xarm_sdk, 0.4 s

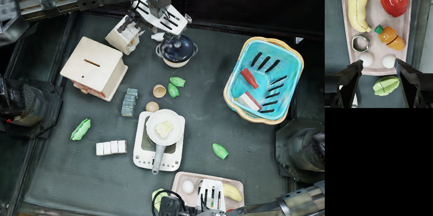R -207 -139 111, 0 -2 -100, -100 1 0, 48. L 251 48 178, 18 -11 -98, 49 87 -1, 42. Camera -116 -11 714, 26 4 -96, 15 -99 0
right.set_servo_cartesian([-207.2, -138.6, 110.8, -179.7, -1.2, -90.8])
right.set_gripper_position(669)
left.set_servo_cartesian([251.0, 47.8, 178.0, -179.2, 12.1, 151.0])
left.set_gripper_position(580)

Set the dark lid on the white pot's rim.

finish()
